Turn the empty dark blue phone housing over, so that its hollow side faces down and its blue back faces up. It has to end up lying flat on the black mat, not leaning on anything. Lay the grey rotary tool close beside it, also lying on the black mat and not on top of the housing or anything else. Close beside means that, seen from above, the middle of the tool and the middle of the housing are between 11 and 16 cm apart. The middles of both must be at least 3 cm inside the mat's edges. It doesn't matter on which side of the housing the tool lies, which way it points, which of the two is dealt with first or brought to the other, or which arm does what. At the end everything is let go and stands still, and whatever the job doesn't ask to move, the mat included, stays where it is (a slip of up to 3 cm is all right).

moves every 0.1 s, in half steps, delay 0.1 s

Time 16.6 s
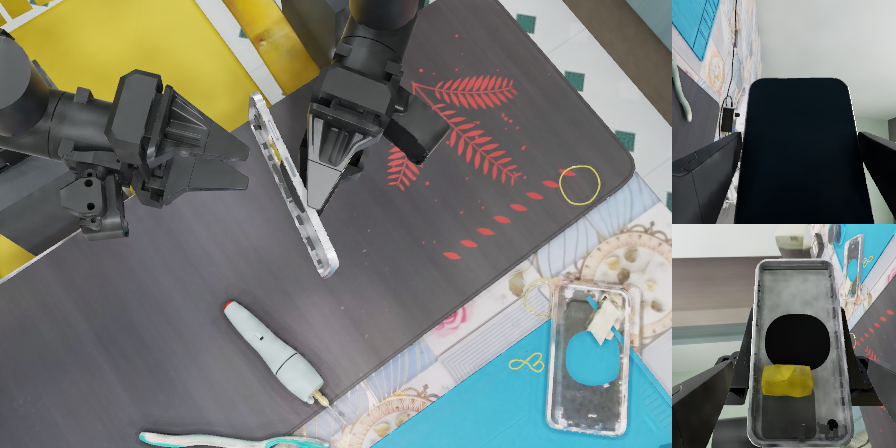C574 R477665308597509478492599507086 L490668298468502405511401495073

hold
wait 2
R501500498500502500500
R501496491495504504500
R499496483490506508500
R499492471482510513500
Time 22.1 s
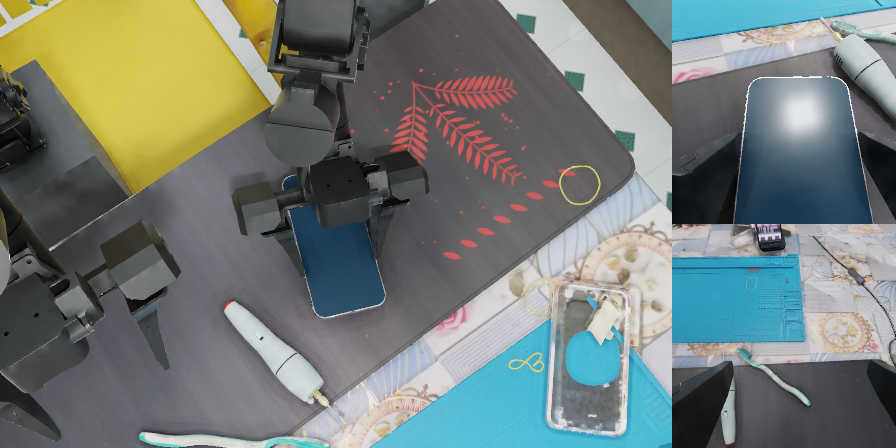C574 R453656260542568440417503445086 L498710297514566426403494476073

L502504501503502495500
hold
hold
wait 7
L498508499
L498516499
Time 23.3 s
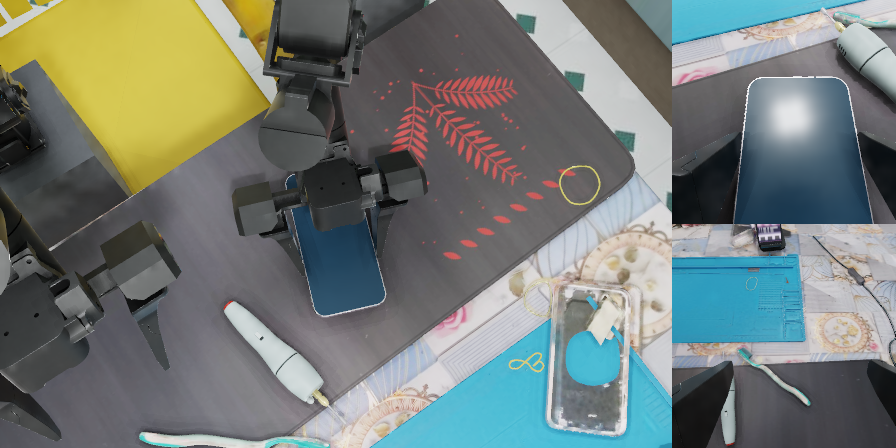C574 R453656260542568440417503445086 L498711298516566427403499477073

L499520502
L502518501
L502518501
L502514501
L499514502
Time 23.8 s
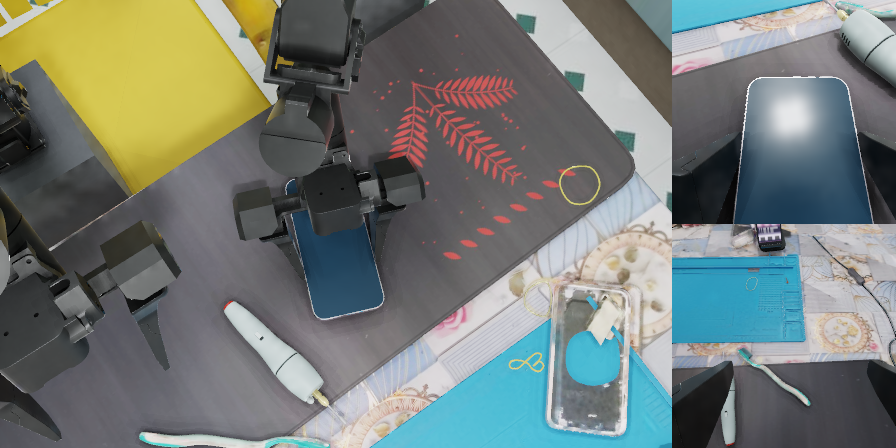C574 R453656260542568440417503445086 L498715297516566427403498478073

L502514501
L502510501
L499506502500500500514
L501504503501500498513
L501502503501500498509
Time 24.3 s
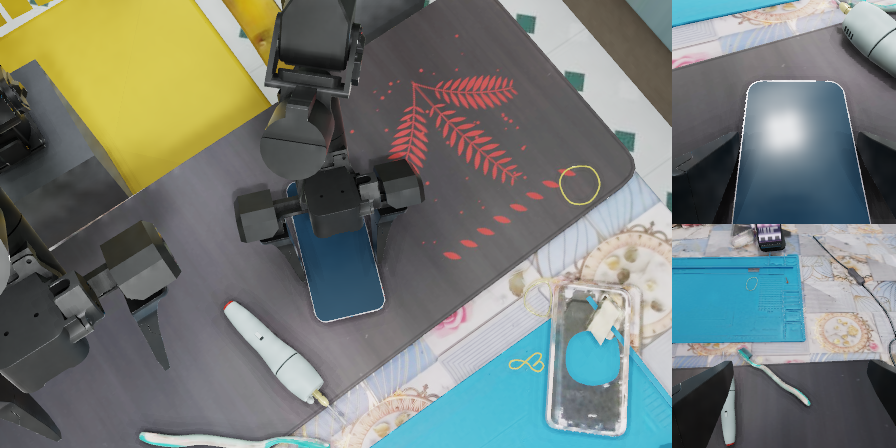C574 R453656260542568440417503445086 L498716297516566427403498478088

hold
L502504501
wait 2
L499490502
L500482500
L500472500
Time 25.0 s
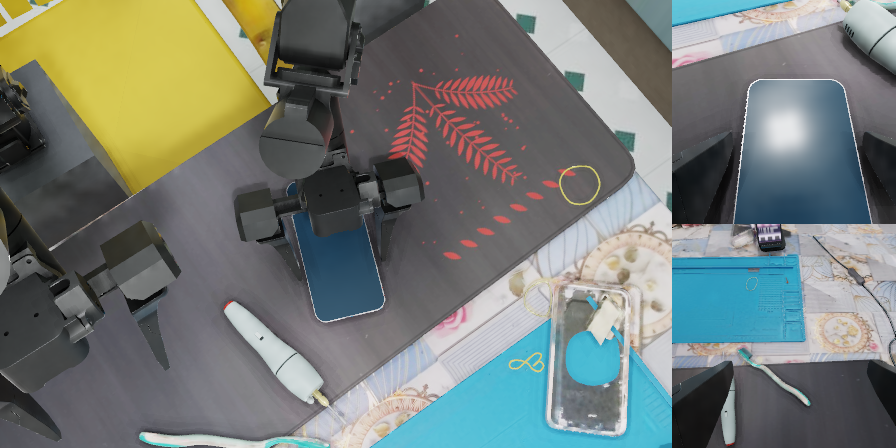C574 R453656260542568440417503445086 L498716298516566427403499478085

L501470498
L501478498
L502492501
L500498500
hold
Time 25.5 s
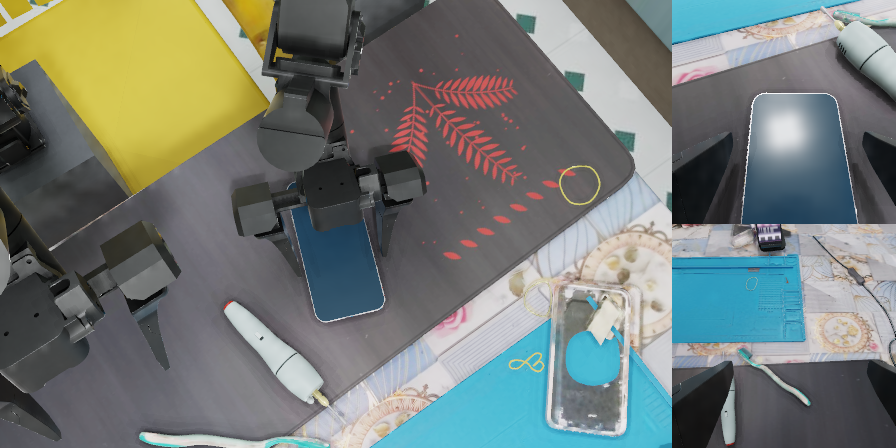C574 R453656260542568440417503445086 L498711298516566427403499478085

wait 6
L507494497
L523478491500496500500
L549454484499492502500
L573430483497488501500
L595412489498486499500
L610396502498484499500
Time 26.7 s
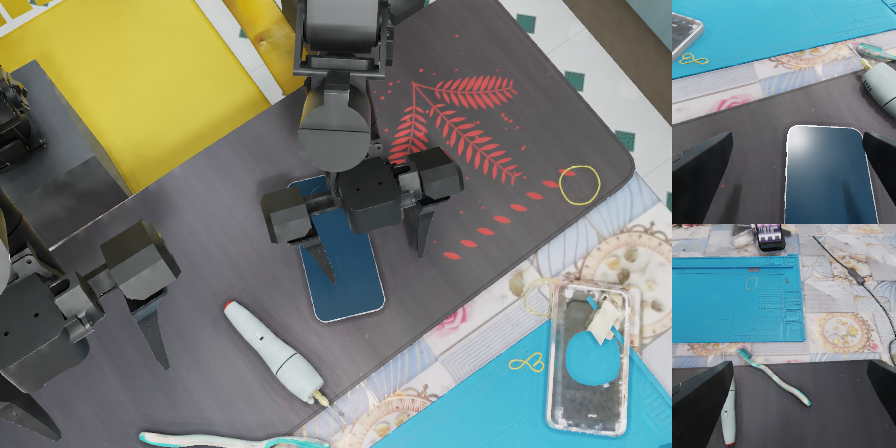C574 R453656260542568440417503445086 L511699295522566428405499470085

L623384519497480498500
L622378540497480498500
L615374557497482498500
L605374574497482498500
L586386584498482496500
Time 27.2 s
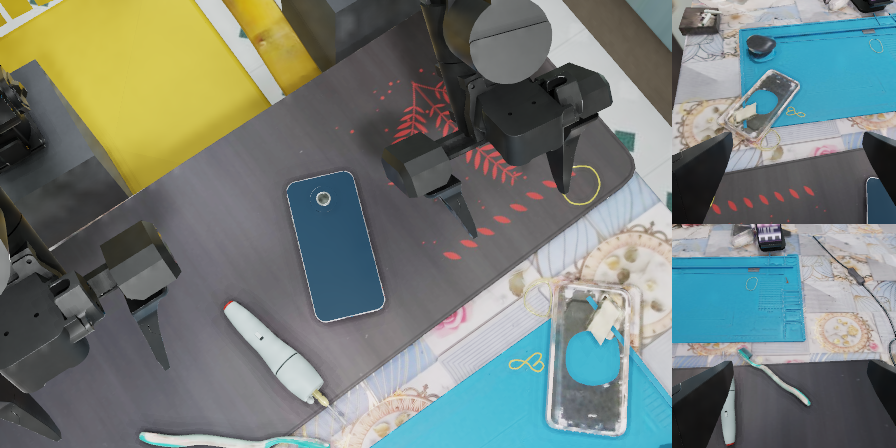C574 R453656260542568440417503445086 L541669305535563431411499454085

L566400585498484496500
L547418578498486496500
L531438563498490496500
L516464539
L505486515
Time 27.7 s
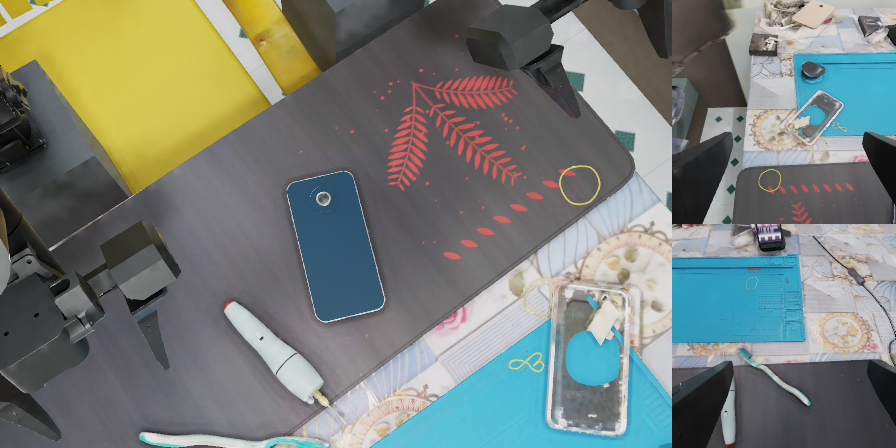C574 R453656260542568440417503445086 L552651321544561434417501445085

hold
hold
hold
hold
hold
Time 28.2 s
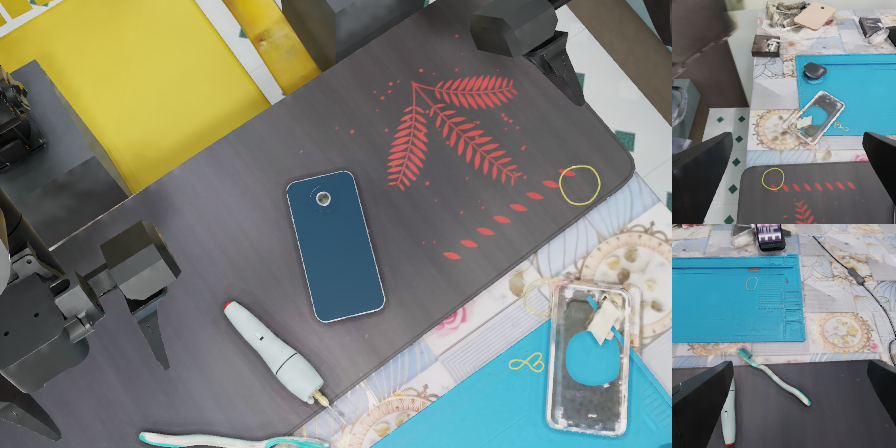C574 R453656260542568440417503445086 L552650322544561434417501445085

hold
hold
hold
hold
hold
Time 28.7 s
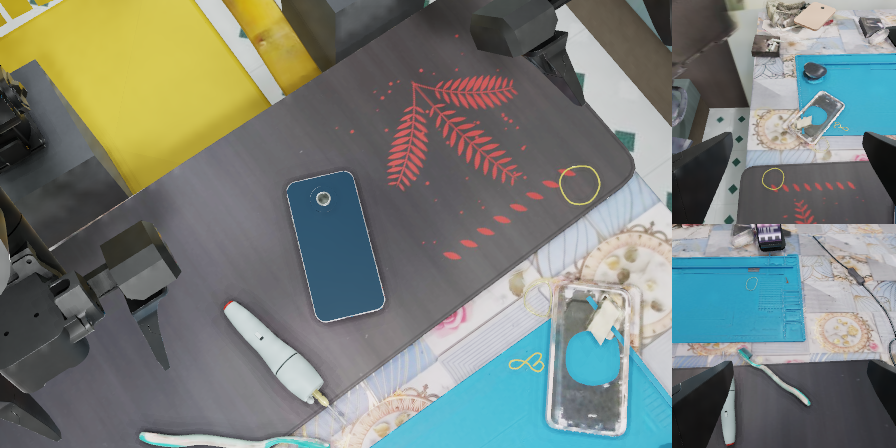C574 R453656260542568440417503445086 L552650322544561434417501445085

hold
hold
hold
hold
hold
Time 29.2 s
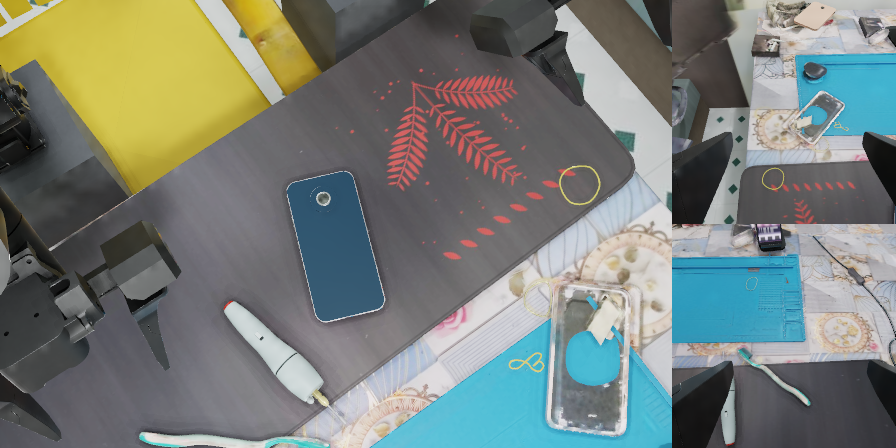C574 R453656260542568440417503445086 L552650322544561434417501445085

done
